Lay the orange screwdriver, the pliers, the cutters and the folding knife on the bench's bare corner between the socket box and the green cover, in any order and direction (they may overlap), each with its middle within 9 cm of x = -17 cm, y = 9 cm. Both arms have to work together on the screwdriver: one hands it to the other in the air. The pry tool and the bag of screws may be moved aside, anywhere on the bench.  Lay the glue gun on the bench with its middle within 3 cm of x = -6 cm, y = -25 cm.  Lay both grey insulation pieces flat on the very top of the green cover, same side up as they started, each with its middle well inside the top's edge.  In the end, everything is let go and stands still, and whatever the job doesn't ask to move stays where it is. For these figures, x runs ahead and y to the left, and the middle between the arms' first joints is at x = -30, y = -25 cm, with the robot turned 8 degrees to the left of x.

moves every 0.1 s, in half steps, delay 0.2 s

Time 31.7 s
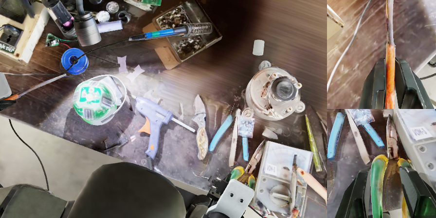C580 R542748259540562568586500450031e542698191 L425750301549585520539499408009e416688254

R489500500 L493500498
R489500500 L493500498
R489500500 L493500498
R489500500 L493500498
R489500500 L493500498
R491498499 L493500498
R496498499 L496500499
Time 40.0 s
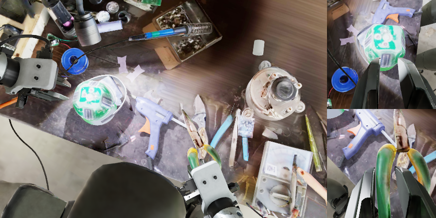C580 R518735267466564569591503542021e562687204 L460722299569571483481494402019e416673264

R487488507504486501490 L533496491503512503500
R488488508504486501490 L532496489503512503500
R488488508504486501490 L532496489503510503500
R491488510504486499490 L530496489503510501500
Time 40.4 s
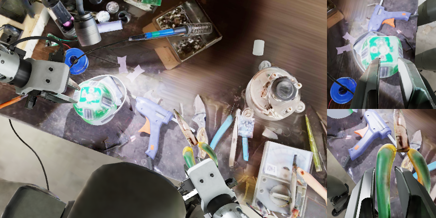C580 R516735267460563566587503550021e563686207 L465722297567572479475494403019e416673266

R491490510504486499490 L532496489503510503500
R490490508506486498490 L532498489503510503500
R490490508506486500490 L531498485503510503500
R491488510506486498490 L531498487503510503500
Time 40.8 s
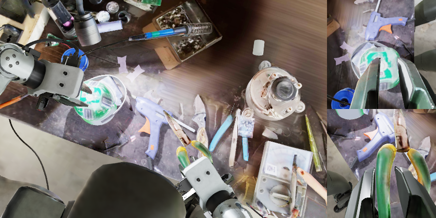C580 R513734267453563562582504558021e564686209 L471721295564573475469495405019e417673268

R489486512506486498490 L533498486503510501500
R489488512506486498490 L533498486503510501500
R493490509506492500490 L519500489503506501500
R491488510506492500490 L519500489503506501500
